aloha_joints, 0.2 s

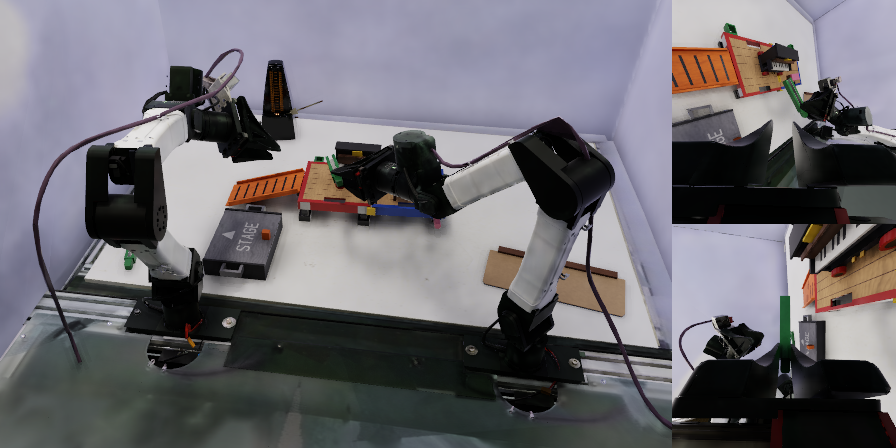R joints 48 86 39 33 0 83, 271 50 175, 65 72 -25, -7 -27 -96, 16. L joints 6 59 48 -25 48 -28, 272 194 223, 61 -68 -41, -19 -62 76, 30. Camera -714 -79 863, 77 11 -63, 14 -99 0
[0.099, 1.038, 0.834, -0.434, 0.836, -0.482, 0.33, 0.846, 1.492, 0.673, 0.570, 0.004, 1.442, 0.17]

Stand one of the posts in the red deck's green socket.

[0.131, 1.031, 0.693, -0.151, 1.044, -0.775, 0.33, 0.830, 1.650, 0.615, 1.095, -0.167, 1.544, 0.00]
